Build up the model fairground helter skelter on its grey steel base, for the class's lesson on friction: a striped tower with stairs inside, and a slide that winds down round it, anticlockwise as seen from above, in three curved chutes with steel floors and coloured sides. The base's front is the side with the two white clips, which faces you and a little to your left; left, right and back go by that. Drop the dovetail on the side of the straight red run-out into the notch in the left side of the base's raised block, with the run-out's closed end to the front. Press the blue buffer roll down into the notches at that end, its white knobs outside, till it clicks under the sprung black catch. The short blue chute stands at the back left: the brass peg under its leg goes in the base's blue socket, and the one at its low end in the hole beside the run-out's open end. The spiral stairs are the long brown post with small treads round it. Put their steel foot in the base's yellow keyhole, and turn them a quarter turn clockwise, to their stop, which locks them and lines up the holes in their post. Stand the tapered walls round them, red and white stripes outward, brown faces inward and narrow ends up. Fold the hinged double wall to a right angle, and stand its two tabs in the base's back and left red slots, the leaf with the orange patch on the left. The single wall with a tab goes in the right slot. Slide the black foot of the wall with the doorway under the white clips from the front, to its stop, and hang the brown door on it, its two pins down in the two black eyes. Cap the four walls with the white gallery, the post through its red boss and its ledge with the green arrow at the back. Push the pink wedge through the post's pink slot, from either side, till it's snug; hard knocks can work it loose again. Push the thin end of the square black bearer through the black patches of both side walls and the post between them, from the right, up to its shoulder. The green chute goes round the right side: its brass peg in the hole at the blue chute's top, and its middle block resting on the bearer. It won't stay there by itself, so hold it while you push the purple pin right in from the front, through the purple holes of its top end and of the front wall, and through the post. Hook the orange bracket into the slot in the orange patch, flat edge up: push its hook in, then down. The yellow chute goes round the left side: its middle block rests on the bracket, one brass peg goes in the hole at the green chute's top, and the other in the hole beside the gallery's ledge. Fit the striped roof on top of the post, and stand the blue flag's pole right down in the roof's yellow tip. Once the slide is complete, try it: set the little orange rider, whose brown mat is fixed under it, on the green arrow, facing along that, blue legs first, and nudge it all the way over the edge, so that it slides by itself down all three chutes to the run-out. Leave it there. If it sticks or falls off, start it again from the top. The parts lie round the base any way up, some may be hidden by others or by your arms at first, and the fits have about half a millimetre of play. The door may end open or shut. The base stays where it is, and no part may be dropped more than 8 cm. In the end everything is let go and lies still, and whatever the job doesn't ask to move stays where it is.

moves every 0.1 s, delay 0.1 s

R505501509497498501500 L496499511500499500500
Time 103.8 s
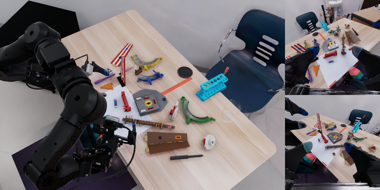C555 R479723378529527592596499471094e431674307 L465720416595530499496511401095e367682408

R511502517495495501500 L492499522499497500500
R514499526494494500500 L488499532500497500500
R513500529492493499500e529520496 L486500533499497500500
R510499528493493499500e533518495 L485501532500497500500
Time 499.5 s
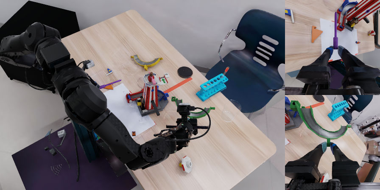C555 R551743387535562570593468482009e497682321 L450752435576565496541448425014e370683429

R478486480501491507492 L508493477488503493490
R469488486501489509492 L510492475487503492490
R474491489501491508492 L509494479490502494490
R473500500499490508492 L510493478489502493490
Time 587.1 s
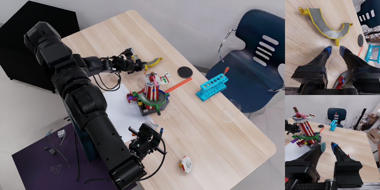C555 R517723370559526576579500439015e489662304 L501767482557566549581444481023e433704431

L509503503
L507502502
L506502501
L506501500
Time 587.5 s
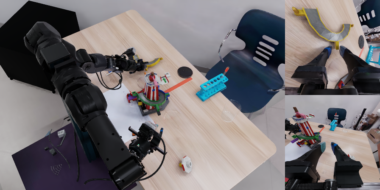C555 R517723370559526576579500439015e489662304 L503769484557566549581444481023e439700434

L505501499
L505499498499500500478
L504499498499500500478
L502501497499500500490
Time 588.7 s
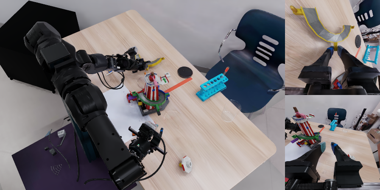C555 R517723370559526576579500439015e489662304 L506766482558566548580443482010e438702432

L485481496e466513497
L488488498e476507502
L492497500
L495501502
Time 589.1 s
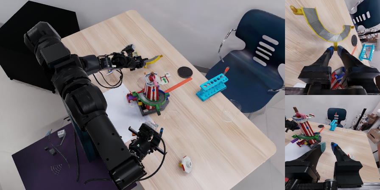C555 R517723370559526576579500439015e489662304 L503760480558566548580443482010e429706431

L498500502
L499499503
L499499503
L499499502
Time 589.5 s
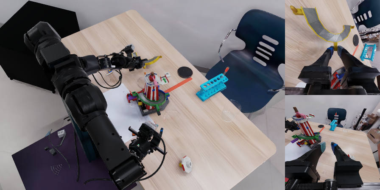C555 R517723370559526576579500439015e489662304 L502761480557566548581444482010e428706431

hold
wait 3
R501496502500498496500 L499496497502502498491
R502492505500496492500 L499491493505504495491
R504487508500493487500 L497487486509507492491
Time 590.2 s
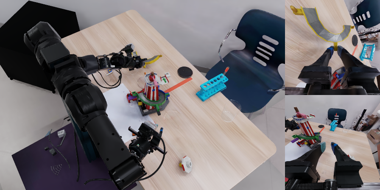C555 R517723370558525577580497440015e489662304 L502759480560564549579442479010e426707430

R506484509501491484500 L495486481511510491491
R508481509501491482500 L494486479511512491491
R507481509501491481500 L493486479512512492491
R506480509501491481500 L492485480512511492491
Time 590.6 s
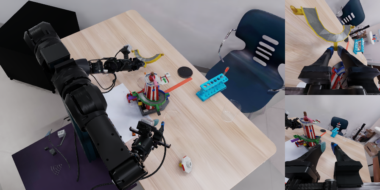C555 R518717374552513584585480451015e490662304 L502751474574547548566437460010e418708428

R506480508501492481500 L493485480512512492491
R505480508501491481500 L493485481512512492491
R504480508501491481500 L493484482512512492491
R504480508501492481500 L493484482511512491491
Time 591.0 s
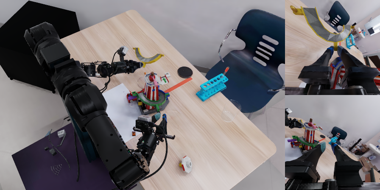C555 R519709377542500591583460462015e490662305 L501744467586528542550438439010e409708427

R503479508501492481500 L493484482511512491491
R501479507501491481500 L493484482512512492491
R500479507501491481500 L494484482512512492491
R500480507501491481500 L494483482511512491491
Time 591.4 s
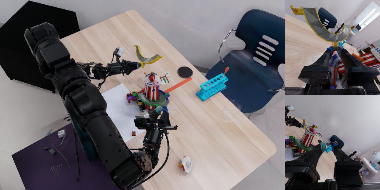C555 R518703381531491595576443470015e490662305 L499737461594512532533443424010e404707428

R500480507501491481500 L494483482511512491491
R499480506501492481500 L494483483512512491491
R498480506501492481500 L495483483512512491491
R497481506501491481500 L495484484511512491491
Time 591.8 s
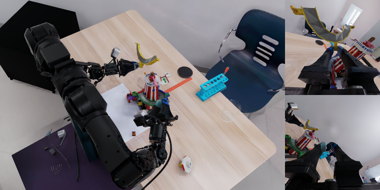C555 R517695384513483598561424479015e491662305 L497728452599492513509456411010e401706431

R497481506502491481500e498503499 L496484484511512491491
R496481506502491481500 L496483485512511491491
R493483505501491482500 L497481485512511490491
R491485506501491483500 L497481485511511490491
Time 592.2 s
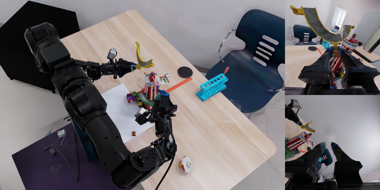C555 R515687387495481598541410484015e491662305 L495722444598479495488471405010e400704435

R493483506502491482500 L498481485511512490491e506493518
R492483506502491482500 L498482485512512490491e507492520
R492484506502491482500 L498482485514512490491
R491485506502491482500 L498481487513510489491
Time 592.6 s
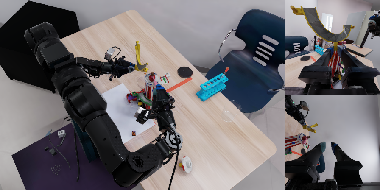C555 R511682389478483596520403488015e491662306 L493715436591468474469488406010e402702440

R490486506502491482500 L498480487512510489491
R490486505501490481500 L499481485512511489491
R489486505501490481500 L499480485512511489491
R489486505502491482500 L499480485512511489491e512491516
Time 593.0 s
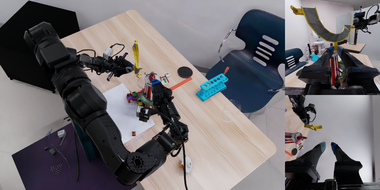C555 R508678390464489593500401488015e492663306 L492709430582462457456507411010e404701443

R488488505502491482500e502510504 L499480485512511489491e512490517
R489489505501491481500e503511505 L499480484513511488491
R489490504501491482500 L499478485513511487491
R488491504501491482500 L499479484512511488491
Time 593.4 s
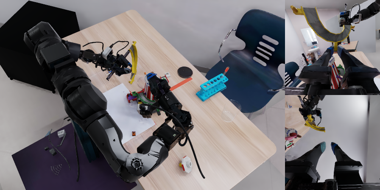C555 R503674393450501587473405486015e493666308 L490702422566460436444530423010e409698449

R489490504502491481500 L499478484512511488491
R490491504501491481500 L498478484512511488491
R491491504501491481500 L498478484512511488491
R491491504501492481500 L498479484512511488491
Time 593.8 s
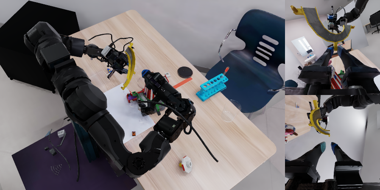C555 R500672394443513581455413482015e495668310 L489697416551463422439548437010e412696452

R491492503501492481500 L498478484512511488491e516487513
R491493503501492481500 L499480486510509489491e515486512
R492493503501492481500 L499483488509508490491
R493493503501492481500 L500487492508506493491
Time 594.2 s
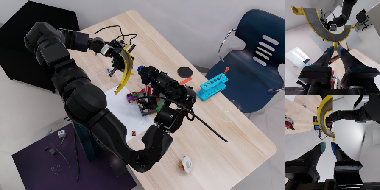C555 R496669395439530574434429475015e499669314 L487690409532471410439566457010e418692456

R493493503501492480500 L500488493506505494491
R493494503501492480500e509490508 L500490495504504495491
R494494503501493480500e509488507 L500493495503503496491
R496495503501493480500 L500495496501502498491
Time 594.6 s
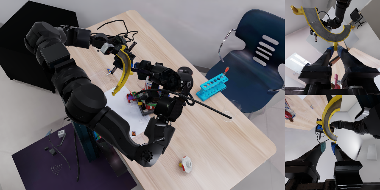C555 R494667396441543568423446467015e502668318 L486687407526476406441573465010e420690457

R496494503501493480500 L501496498e504493505
R495495504501492481500 L501497499e503493505
R495494503501493481500e507485507 L502499500
R495494503501493480500e506482505 L503498502
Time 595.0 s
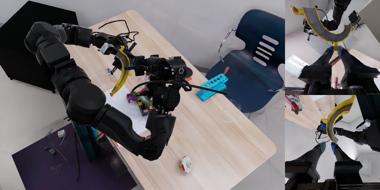C555 R493665398449558564414468459015e506666322 L486686405522476405441574467010e421688458

R497494503501493480500 L502498501
R497494503501493480500 L502498501
R496494504501492480500
R496493504501492480500
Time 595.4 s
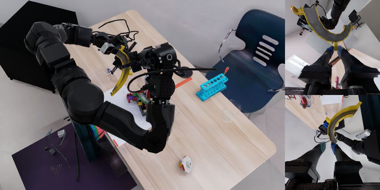C555 R491663399461570560414495450015e509659326 L486686405523477405441574468010e422688459

R496494504501492481500
R496495503501493483500 Le501495504
R497497503500495486500 Le501494504
R497500504500496489500 L499502500
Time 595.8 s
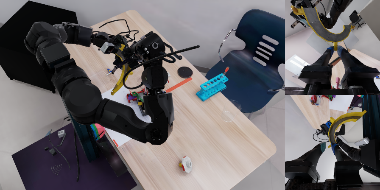C555 R490660401473577558420516442015e510653329 L486685405523476406442574467010e422687459

R497503505500496492500
R497503504500498495500e497488496
R498504503e496487493
R500505502
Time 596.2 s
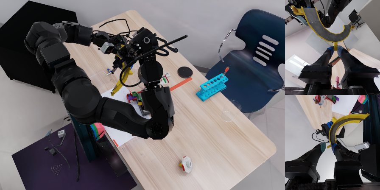C555 R488661403478580557424523439015e510650330 L486685405523477406442574467010e422686459

R499507503
R498505503
R499503501e498495497
Re498495496
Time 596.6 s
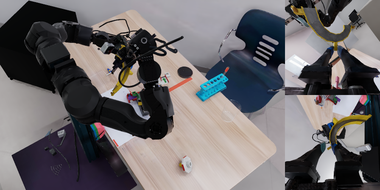C555 R488663404479580557424524439015e510648329 L486685405523476406442574467010e422686460

hold
hold
hold
R498504504
R497508507
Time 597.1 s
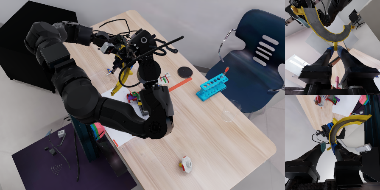C555 R488663404480580557424524439015e510647329 L486685405523476406442574467010e422686460

R497508505
R496508504
R497508505
R496509505
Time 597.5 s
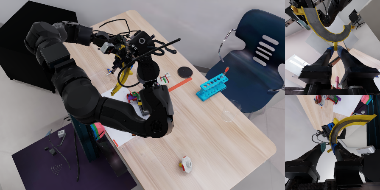C555 R488666406480579558424525440015e510648329 L486685405523476406442574467010e422686460

R497506502e500497501
R497505502e500497501
R499505503
R499505504
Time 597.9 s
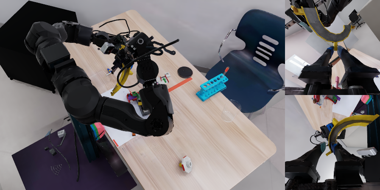C555 R487668408480580557424524439015e510648330 L486685405523476406442574467010e422686460

R498504503
R497503503
R498503502
R498502501500499500485
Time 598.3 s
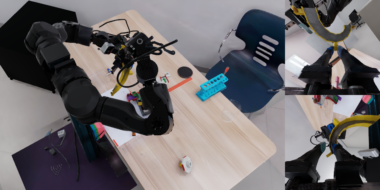C555 R487669409480579557424524440015e511648331 L486685405523476406442574467010e422686460

R499502501500499500485
R499501501500500500495
hold
hold
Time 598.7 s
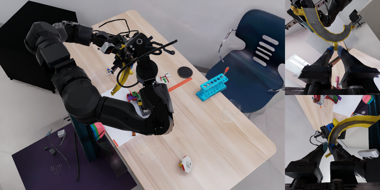C555 R487669409480579557424525439004e511648331 L486685406524476406442574467010e422686460

hold
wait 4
L500500499500500500514
L500500500500500500513
L500500500500500500510
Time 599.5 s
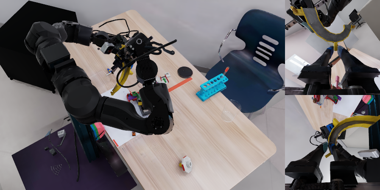C555 R486670409480580557424524439004e511648331 L486685406524477406442574467016e422686460

hold
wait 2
L499500505
L498501510499499499500
L496504520
